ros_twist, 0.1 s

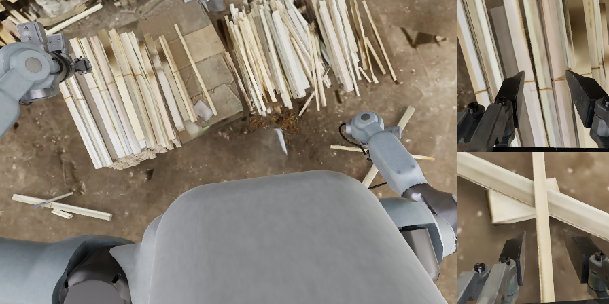R 204 -567 40, -18 -46 -87, -96 26 7, 38. L 509 378 402, 42 4 -91, 8 -100 -1, 40. Camera 96 22 1206, 15 -2 -99, -13 -99 0

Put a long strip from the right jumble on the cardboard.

right_twist: {linear: {x: 0.009, y: -0.002, z: -0.002}, angular: {x: 0.04, y: -0.02, z: 0.01}}
right_gripper: {position: 0.000}
left_twist: {linear: {x: -0.019, y: 0.203, z: 0.135}, angular: {x: 0.09, y: 0.08, z: -0.49}}
left_gripper: {position: 0.040}
